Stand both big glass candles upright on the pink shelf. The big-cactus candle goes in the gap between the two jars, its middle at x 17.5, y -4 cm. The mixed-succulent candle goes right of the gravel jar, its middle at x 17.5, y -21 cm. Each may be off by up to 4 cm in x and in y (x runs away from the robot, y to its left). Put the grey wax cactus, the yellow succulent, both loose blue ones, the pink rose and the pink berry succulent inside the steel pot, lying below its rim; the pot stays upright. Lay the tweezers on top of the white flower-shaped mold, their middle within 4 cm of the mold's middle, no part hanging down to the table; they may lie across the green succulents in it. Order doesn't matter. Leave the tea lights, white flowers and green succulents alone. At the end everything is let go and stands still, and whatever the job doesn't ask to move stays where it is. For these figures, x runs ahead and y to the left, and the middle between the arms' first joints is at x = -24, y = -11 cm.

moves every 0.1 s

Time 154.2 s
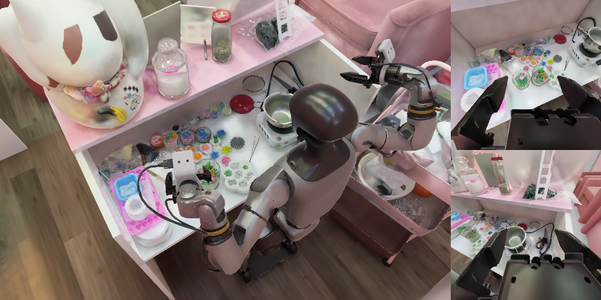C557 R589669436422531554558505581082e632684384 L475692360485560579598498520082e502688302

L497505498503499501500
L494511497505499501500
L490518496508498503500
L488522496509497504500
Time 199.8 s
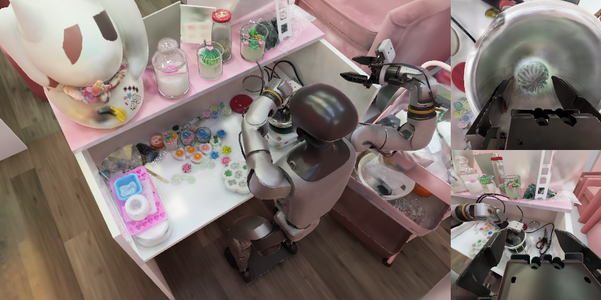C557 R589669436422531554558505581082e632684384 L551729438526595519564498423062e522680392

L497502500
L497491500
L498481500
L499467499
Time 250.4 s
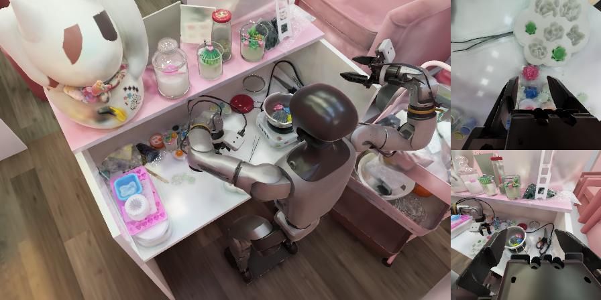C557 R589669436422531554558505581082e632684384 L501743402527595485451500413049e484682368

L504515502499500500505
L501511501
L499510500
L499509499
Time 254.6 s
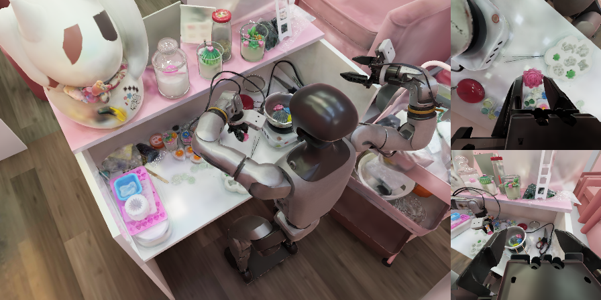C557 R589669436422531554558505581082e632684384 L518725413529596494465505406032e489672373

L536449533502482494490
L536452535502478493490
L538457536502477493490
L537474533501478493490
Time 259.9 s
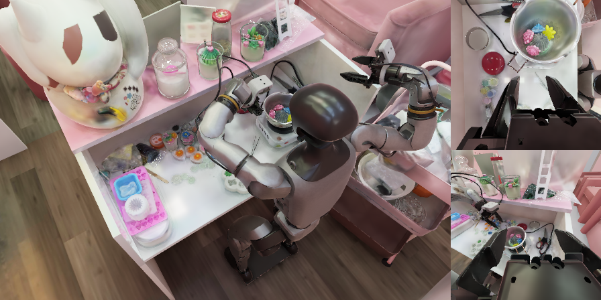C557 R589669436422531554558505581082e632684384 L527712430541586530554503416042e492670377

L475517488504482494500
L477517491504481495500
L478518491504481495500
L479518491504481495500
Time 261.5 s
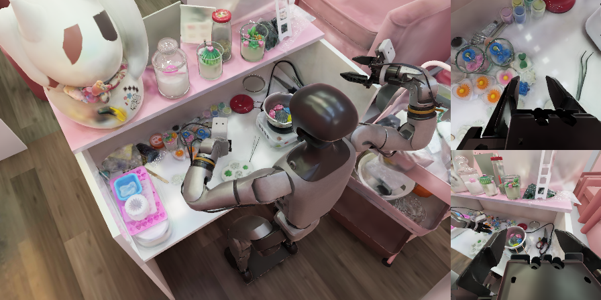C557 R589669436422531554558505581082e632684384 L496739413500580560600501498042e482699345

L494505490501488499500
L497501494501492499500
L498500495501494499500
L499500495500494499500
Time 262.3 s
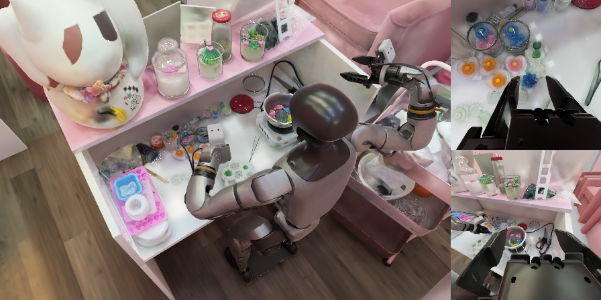C557 R589669436422531554558505581082e632684384 L492742408487580559598501520042e484703341

L501500496500496498500
L503499497
L504499498
L503499499
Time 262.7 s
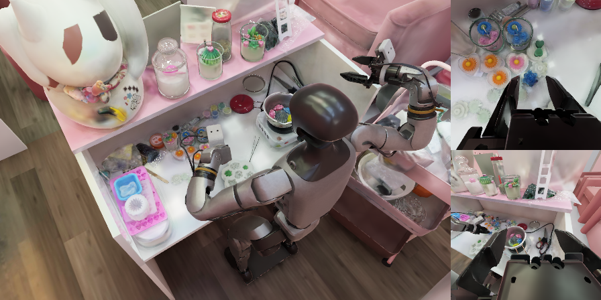C557 R589669436422531554558505581082e632684384 L491743408486580558597501523042e484703340

L503499499
L503499499
L503499499
L503499499
L503499499
L503500499
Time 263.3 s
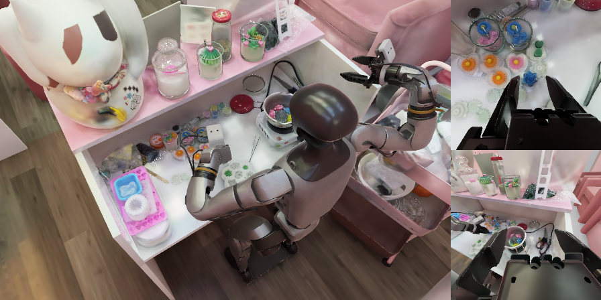C557 R589669436422531554558505581082e632684384 L492742408486580558597500523042e484703340

L502500499
L502500499
L502500499
L502500499
L502500499
L502500499
L502500499
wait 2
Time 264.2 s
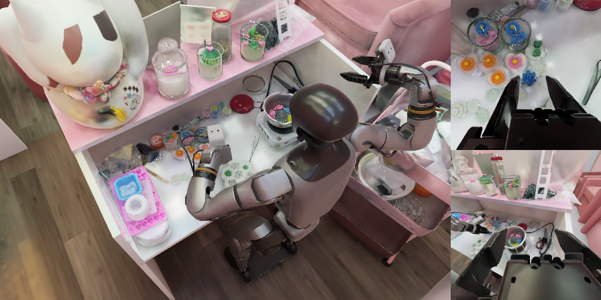C557 R589669436422531554558505581082e632684384 L492742408487580558597500522042e484703340

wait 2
L499507499500500501510
L499512500500500501510
L497514501501500501506
L498510501
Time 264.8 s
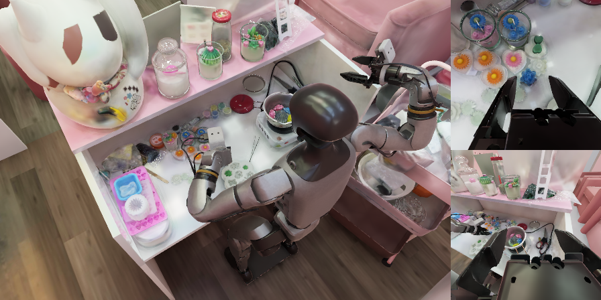C557 R589669436422531554558505581082e632684384 L492745407487580558597499522052e485705339

L497509500
L499508501
L499510501
L499509501
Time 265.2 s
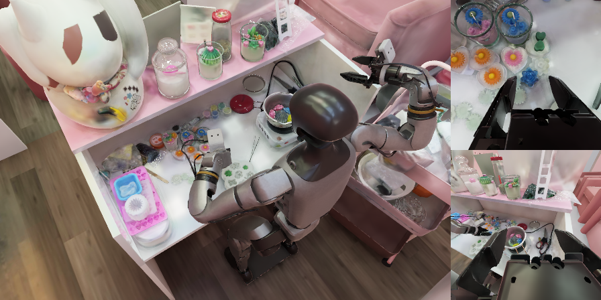C557 R589669436422531554558505581082e632684384 L492748407487580559597499523052e486706339

L499509500
L499509500
L500507500
L499505500
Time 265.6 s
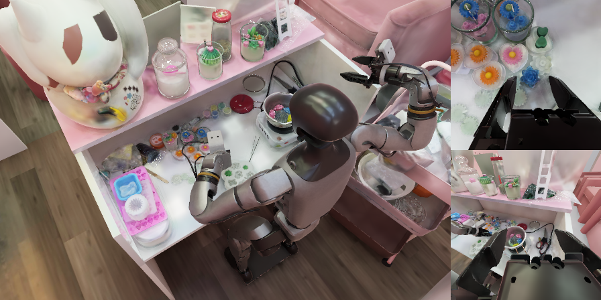C557 R589669436422531554558505581082e632684384 L492750407487580559597499523052e486707339

L500503500
L500503500
L500502500
L500502500
L500502500
L500502500
L500502500
L500502499
L500502499
L500502499
L500502499
L500502499
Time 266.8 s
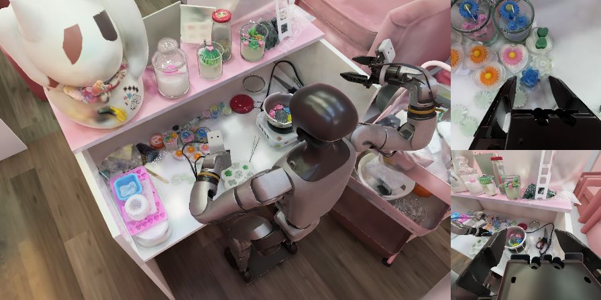C557 R589669436422531554558505581082e632684384 L492750408487580559597499523052e486707339

L500502499
L500502499
L500502499
L500502499
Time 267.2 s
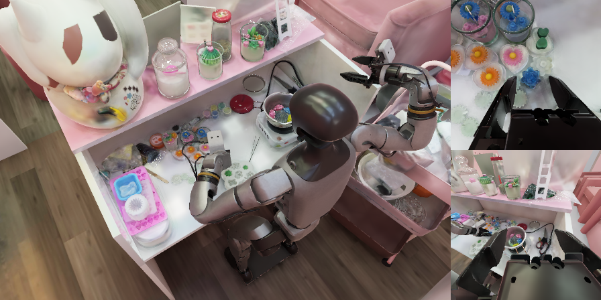C557 R589669436422531554558505581082e632684384 L492750408486579559597500523052e486707339

L501502499
L501502499
L500502499
L501502499
L501502499
L501502499
L500502499
L501502499
L501502499499500500460
L501502499499500500460
L502501499499501499461
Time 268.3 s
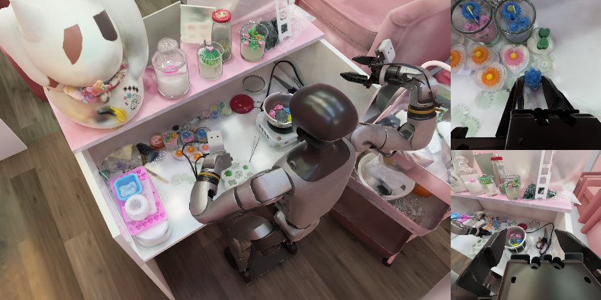C557 R589669436422531554558505581082e632684384 L491750408485579559597501523027e486707339

L502501499499501499473
L502501499499501499473
L501501499499500499473
L501492499
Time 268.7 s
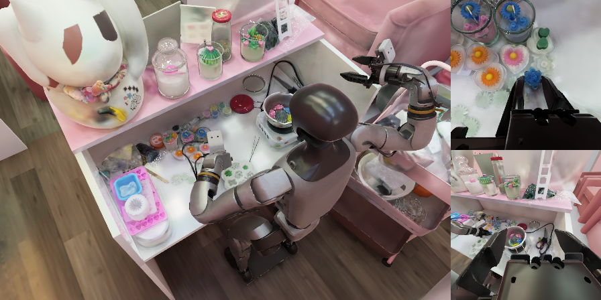C557 R589669436422531554558505581082e632684384 L491750408486580559597501523027e486707339

L501483499
L509470509502506500490
L516460520505512500490
L526460526504519500490
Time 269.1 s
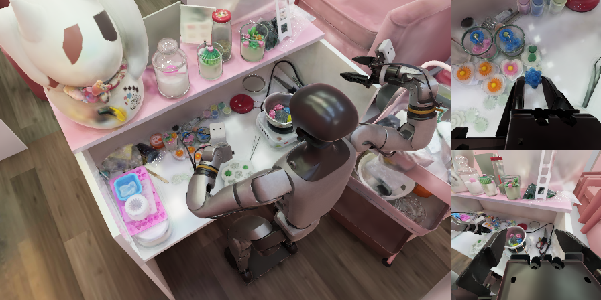C557 R589669436422531554558505581082e632684384 L494740412490578562599501514027e484703344

L531464527503522499490
L535468526501523500490e501492538
L535471523500523500490e504490539
L537467523500523501490
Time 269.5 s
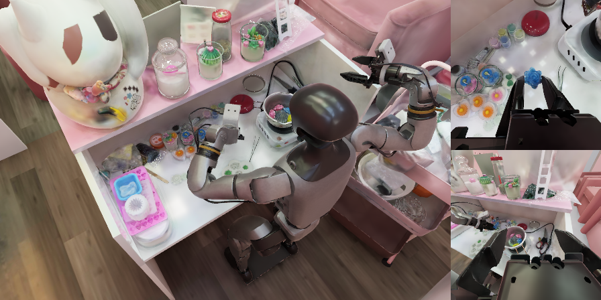C557 R589669436422531554558505581082e632684384 L506730421506577564599502488027e484700355

L534463523500522502490
L541462522498522502490
L543461521497521503490
L540468518495517503490
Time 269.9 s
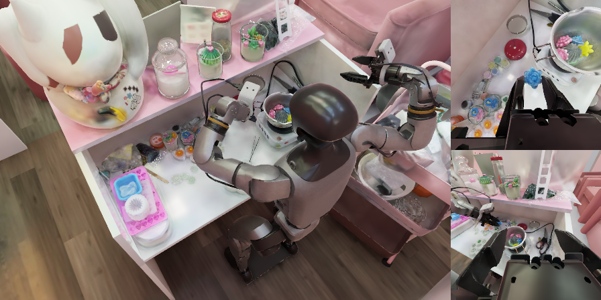C557 R589669436422531554558505581082e632684384 L521714431521577561591507459027e489688373

L535478514494513503490
L530483513494510504490e523465525
L518488510497505503490e514472513
L519499508495504504490
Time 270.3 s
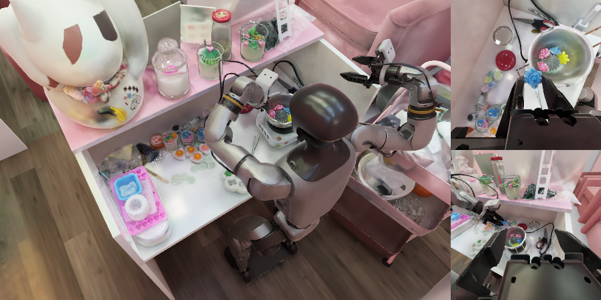C557 R589669436422531554558505581082e632684384 L531709435525581553585508448027e496678382

L529509506492506505490
L536509507491508506490
L527513504490506508490
L521516500490504508490
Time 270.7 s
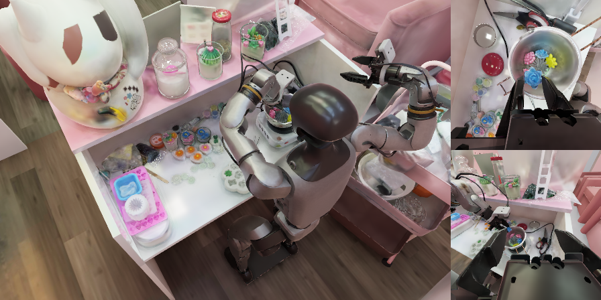C557 R589669436422531554558505581082e632684384 L544713436524589539578507437027e507674388

L516516499492503508490
L511511500494502506490
L504510500498501504490e509493502
L499510500e500498500
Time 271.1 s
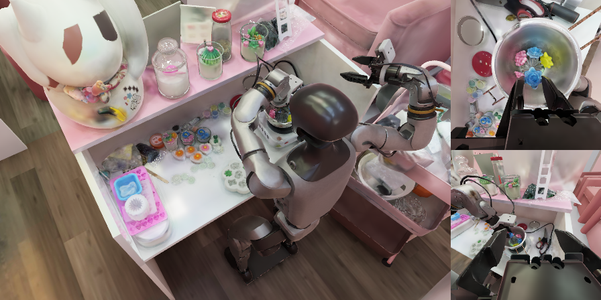C557 R589669436422531554558505581082e632684384 L548718435519593532575508434027e514672391

L499510498
L503508498
L502505499
L501504500
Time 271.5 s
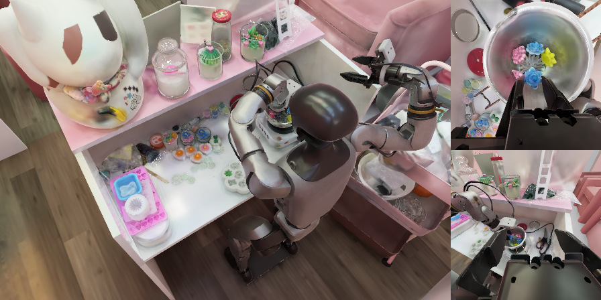C557 R589669436422531554558505581082e632684384 L547722434518593532575508435027e513674390

L501503500
L500503500
L501503500500500499490
hold
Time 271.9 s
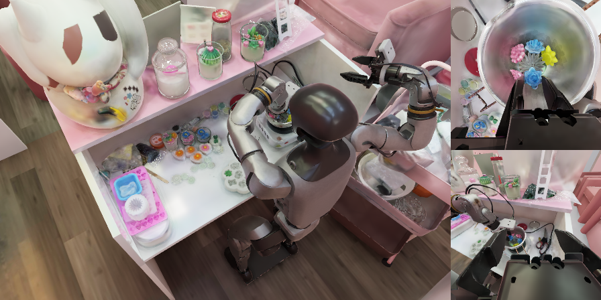C557 R589669436422531554558505581082e632684384 L547724433519593532575508435027e512676390

hold
hold
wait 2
L501500500500500500514
L501500500500500500512
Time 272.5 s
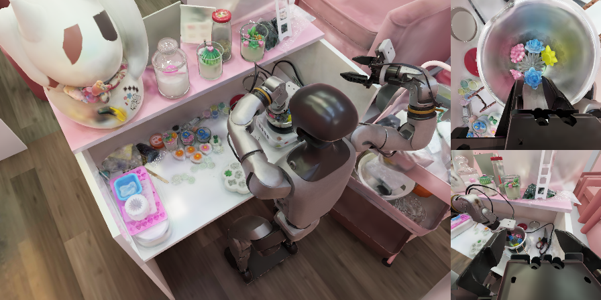C557 R589669436422531554558505581082e632684384 L547725433519593532575507434032e512676390

L501499500500500500510
L500497501
L501497501
L501497502
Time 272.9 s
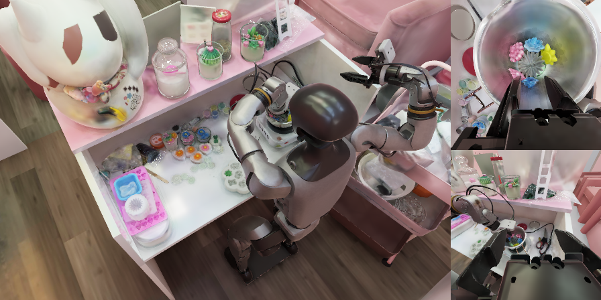C557 R589669436422531554558505581082e632684384 L547725433519593532575507434037e512676390

L501487503
L502477504
L496463505501498499500
L492456504501497497500
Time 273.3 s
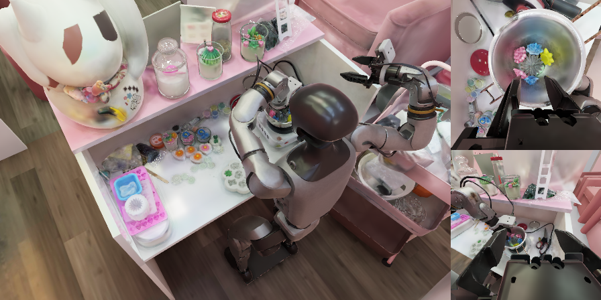C557 R589669436422531554558505581082e632684384 L547718434518593532575508434037e512671390

L479465499501495494500
L469478494501494493500
L467486490502495492500
L472494486502496493500
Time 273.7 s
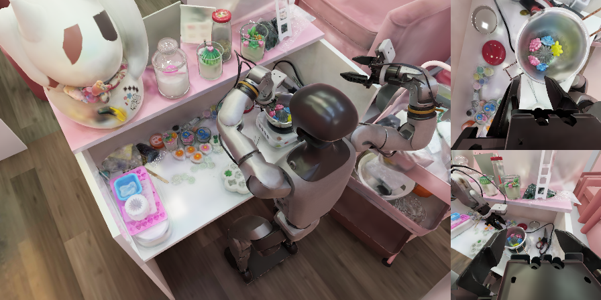C557 R589669436422531554558505581082e632684384 L534711432521591534581503442037e503669385

L472499485503495493500
L474502485503495493500
L482511488504495493500
L491521490504495493500e478520480
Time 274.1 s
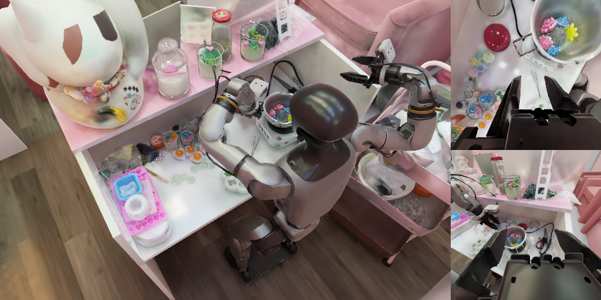C557 R589669436422531554558505581082e632684384 L524717426525590537586497449037e491676377

L493526491504494493500e481524480
L498529491504493494500
L503531491504492494500
L505527493504492495500
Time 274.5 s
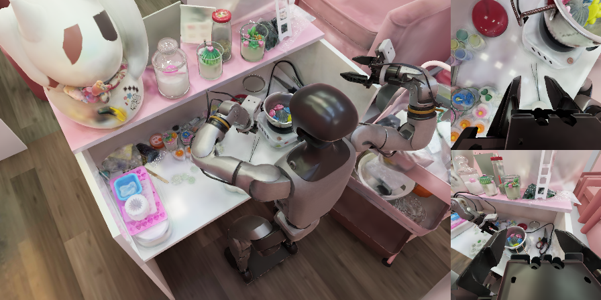C557 R589669436422531554558505581082e632684384 L523730421527587540590492457037e486686370

L505515497504495496500
L505510497503495497500e500521492
L504509496503494498500e501522491
L504508497504494498500
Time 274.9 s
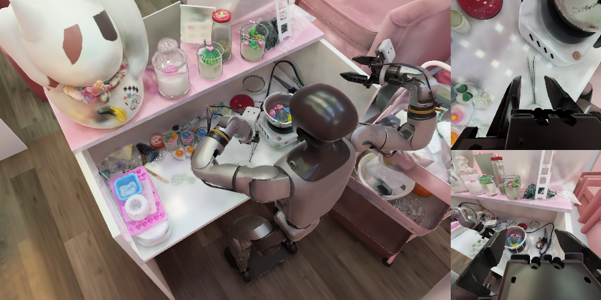C557 R589669436422531554558505581082e632684384 L525738417528586542592488463037e486695366

L503503500504496499500
L503501500504496499500
L501501501503496499500
L502501500503497499500
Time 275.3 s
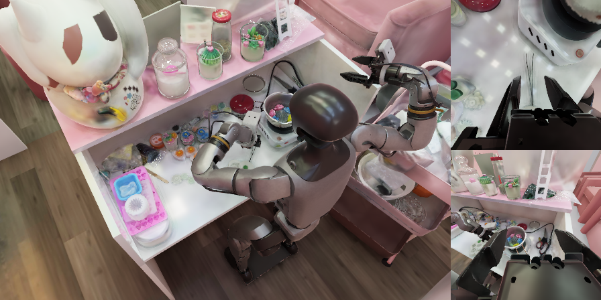C557 R589669436422531554558505581082e632684384 L526741416528585544593487467037e486699364

L501500501502498499500e503511496
L501500500502498499500e504512496
L500499502503498499500
L499499503503497500500
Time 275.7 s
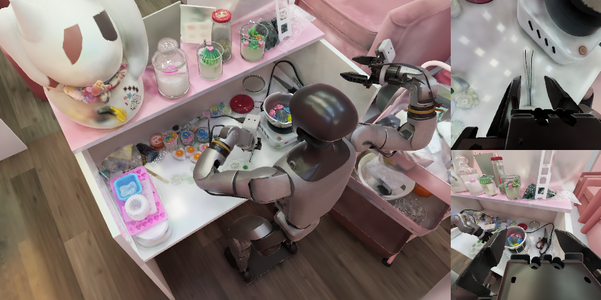C557 R589669436422531554558505581082e632684384 L527743415528585544594486469037e487702362

L500497503503499500500
L500495503
L500495503
L500495504
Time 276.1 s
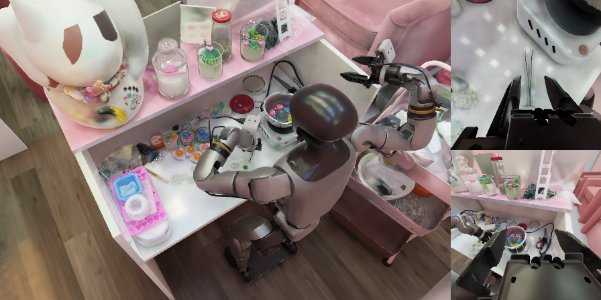C557 R589669436422531554558505581082e632684384 L527743415527585545594486469037e487703362

L500495504
L500495504
L500495504
L500495504
L500495504
L500496503
L500496503
L500496503
L500496503
L500496503
L500496502
L500497502
L500497502
L500498501
L500498501
L500498501
L500498501
L500498501
L499498501
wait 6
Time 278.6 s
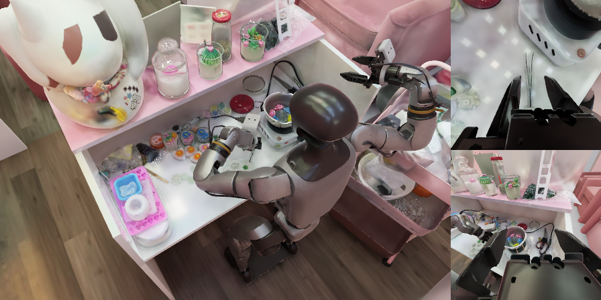C557 R589669436422531554558505581082e632684384 L526742416527584547594487469037e487703362

hold
L501504501500500500489
L501509501500500500489
L501513501500500500493
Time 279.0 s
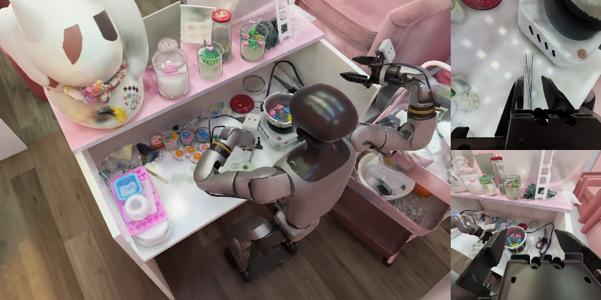C557 R589669436422531554558505581082e632684384 L527743416527584548594487469027e488703362

L500516500
L501515500
L501511500
L501509499e505509499
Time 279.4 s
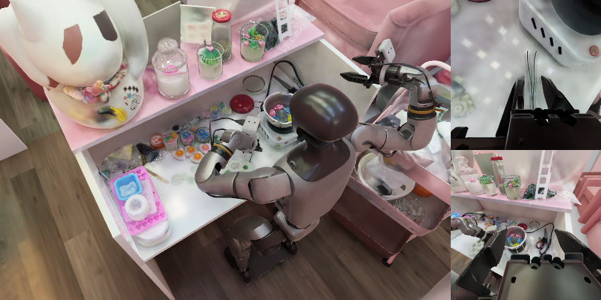C557 R589669436422531554558505581082e632684384 L527746416527584548594487469027e488705361

L501510498e505509498
L501509499
L499508501
L501508500
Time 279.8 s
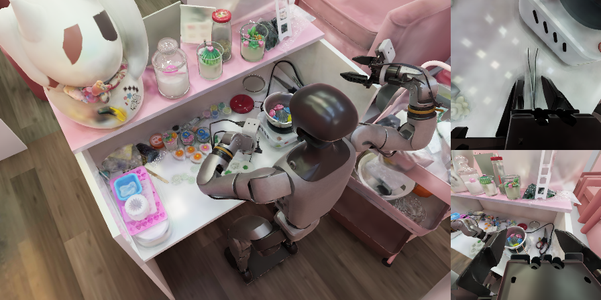C557 R589669436422531554558505581082e632684384 L527749416527584548594487469027e489707361

L501507499
L502505498
L502504498
L502504498
L502504498
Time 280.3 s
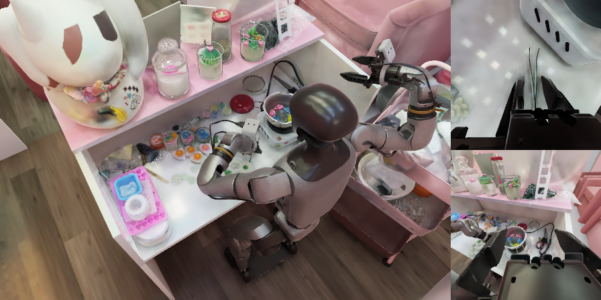C557 R589669436422531554558505581082e632684384 L526749417527584548594487470027e490707360

L502503497
L502503497
L502502498
L501502498
L501502498
L501502498
L501502498
L501502498
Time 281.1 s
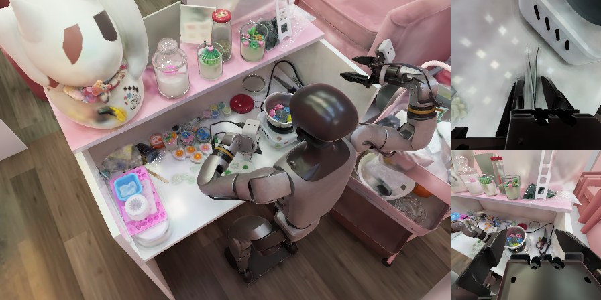C557 R589669436422531554558505581082e632684384 L527750416527584547594487470027e490708360

L501501499
hold
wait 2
L500500500500500500473
L501500500500500500473
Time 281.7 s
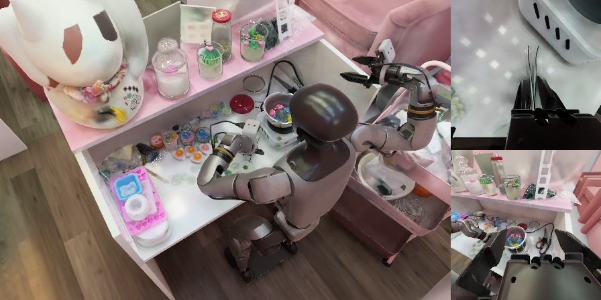C557 R589669436422531554558505581082e632684384 L527750416527584547594487469011e490708360

L501500500500500500486
L500500500500500500492
L500500500499500500492
L501500500500500500492
L499493499
L497485498
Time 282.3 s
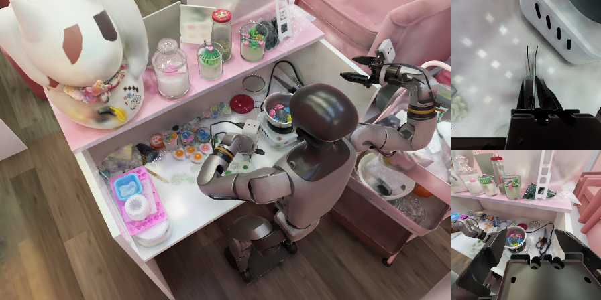C557 R589669436422531554558505581082e632684384 L526750416526584547595488470008e490708360

L493476490
L488472485501500498492
L484477474502500498492
L484482468502499498492
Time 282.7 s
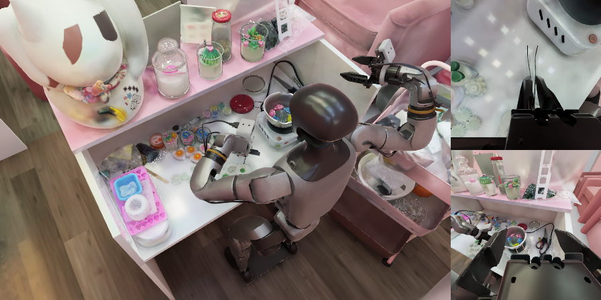C557 R589669436422531554558505581082e632684384 L520743409525584548595488471008e485703354

L489488473e493497468
L492489474502500499492e496497469
L491493471501499500492
L489494471
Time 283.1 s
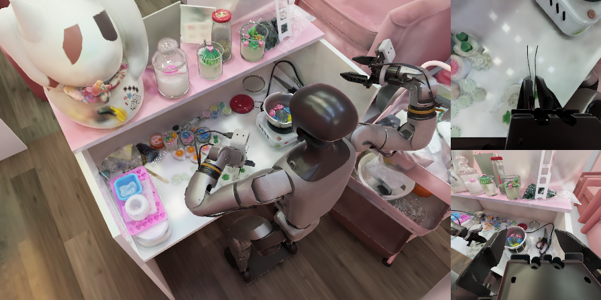C557 R589669436422531554558505581082e632684384 L516741398524585548596488473008e483701341

L494494476501499501492
L495495481501499501492
L495497482500499502492
L495497486
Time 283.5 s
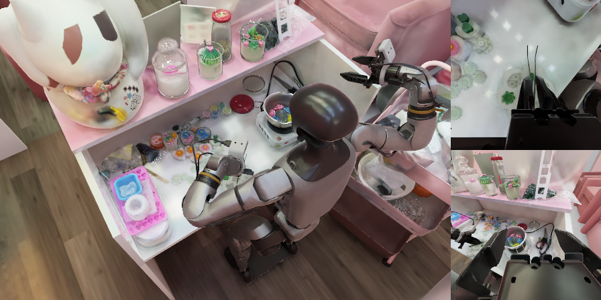C557 R589669436422531554558505581082e632684384 L514740390523585547596489474008e483697333

L496498489500499501492
L497499494
L498502497
L498505499
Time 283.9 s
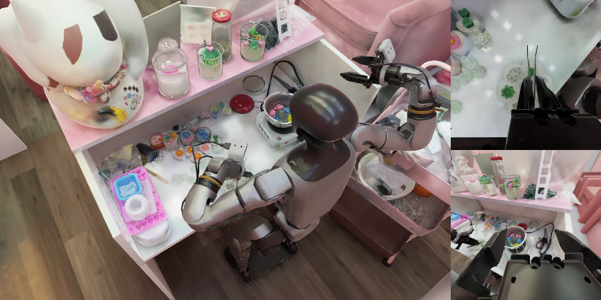C557 R589669436422531554558505581082e632684384 L514740388522585548596489475008e483695330

L497507499
L498507499
L498508499
L498509498
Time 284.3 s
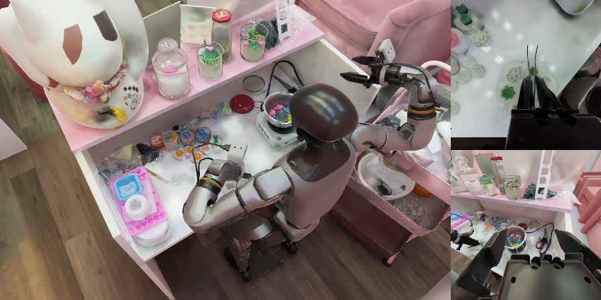C557 R589669436422531554558505581082e632684384 L514742388522585548596490475008e484697329

L499507498
L498504498
L499502499
L499502498
L499503498
L499503498
L499503498
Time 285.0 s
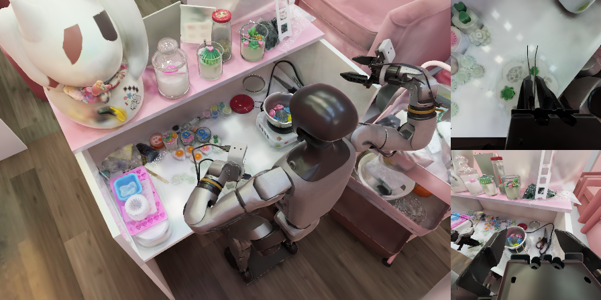C557 R589669436422531554558505581082e632684384 L513743388522585549596490475008e484697329

L499502498
L499502498
L499502499
L499502499
L499502499
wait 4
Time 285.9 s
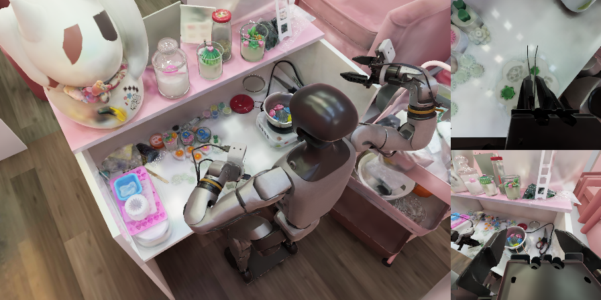C557 R589669436422531554558505581082e632684384 L513743388522585548596490475008e484697329

L500501499500499501522
L500500499500499501522
L501500499500500500517
L502500499
